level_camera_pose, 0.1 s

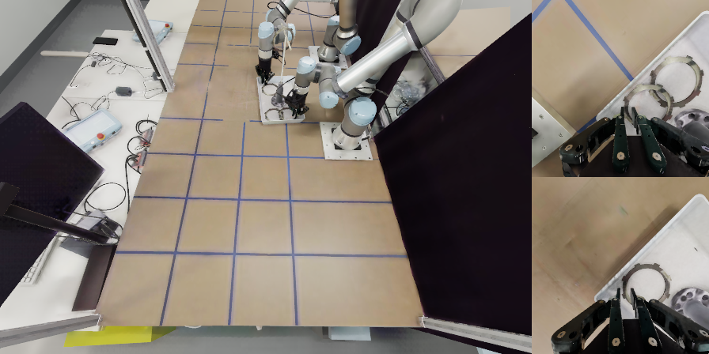R 19 881 1139, 0 100 0, 77 0 -64, 23. L 194 881 868, -1 100 0, -78 0 63, 18. Camera 914, 3 88 47, 100 -3 0
R505720535500600500577500436023 L549720467499600500422500563018

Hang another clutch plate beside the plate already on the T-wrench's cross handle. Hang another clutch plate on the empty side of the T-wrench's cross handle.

R505723535500600500578500437023 L549723467500600500422500563018
